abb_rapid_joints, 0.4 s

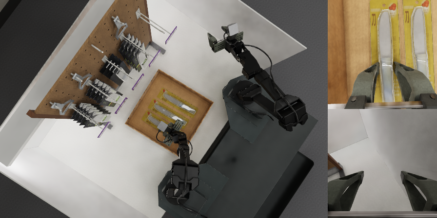R joints -29 -37 60 3 10 3, 288 -433 272, 75 -35 -56, -48 -87 -9, 68. L joints -61 21 50 -108 -24 48, 211 75 25, 41 2 -91, 5 -100 0, 28. Camera 251 54 1436, 3 -4 -100, -82 -57 0
T_ROB_R: MoveAbsJ [-29.4,-37.3,60.2,2.5,9.7,2.8], vmax, fine, tool0;
T_ROB_R: g_MoveTo 68.4;
T_ROB_L: MoveAbsJ [-61.0,20.8,50.0,-107.6,-23.5,47.6], vmax, fine, tool0;
T_ROB_L: g_MoveTo 28.2;

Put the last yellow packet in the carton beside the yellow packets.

T_ROB_R: g_MoveTo 68.6;
T_ROB_L: MoveAbsJ [-60.9,21.2,50.1,-107.3,-23.7,47.7], vmax, fine, tool0;
T_ROB_L: g_MoveTo 0.0;
